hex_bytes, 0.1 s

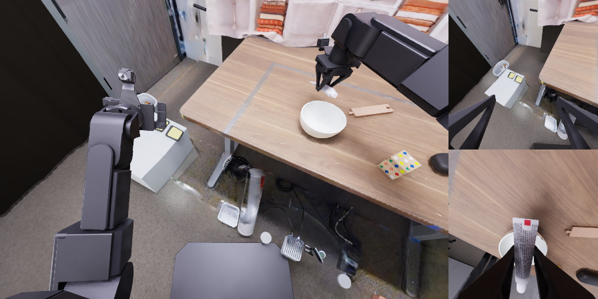R 310 391 473, -2 100 -2, 98 2 19, 31. L -231 374 370, -5 54 84, 99 13 -2, 99. Base. Camera 518, -1 85 52, 100 1 0

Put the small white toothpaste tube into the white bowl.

7567DC8367F77AE7E9BF3800800800800800800020800800800
